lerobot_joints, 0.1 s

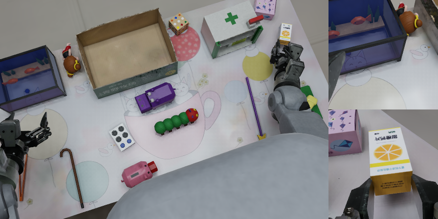R joints -70 71 31 63 34 6 17, 453 -510 58, 74 -43 -51, -50 -86 0, 36. L joints 90 -64 -42 -107 -16 22 23, 418 322 232, 77 -24 -59, -29 -96 1, 88. Camera 99 33 1221, 21 -7 -97, -31 -95 0
{"right_j1.pos": -70.1, "right_j2.pos": 70.7, "right_j3.pos": 30.6, "right_j4.pos": 63.0, "right_j5.pos": 33.8, "right_j6.pos": 6.4, "right_j7.pos": 17.1, "right_grip.pos": 41, "left_j1.pos": 89.9, "left_j2.pos": -63.5, "left_j3.pos": -42.3, "left_j4.pos": -106.8, "left_j5.pos": -15.7, "left_j6.pos": 22.0, "left_j7.pos": 23.1, "left_grip.pos": 100}

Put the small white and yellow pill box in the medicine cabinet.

{"right_j1.pos": -74.8, "right_j2.pos": 70.2, "right_j3.pos": 29.9, "right_j4.pos": 66.3, "right_j5.pos": 33.2, "right_j6.pos": 8.5, "right_j7.pos": 14.7, "right_grip.pos": 0, "left_j1.pos": 89.9, "left_j2.pos": -63.5, "left_j3.pos": -42.3, "left_j4.pos": -106.8, "left_j5.pos": -15.7, "left_j6.pos": 22.0, "left_j7.pos": 23.1, "left_grip.pos": 100}
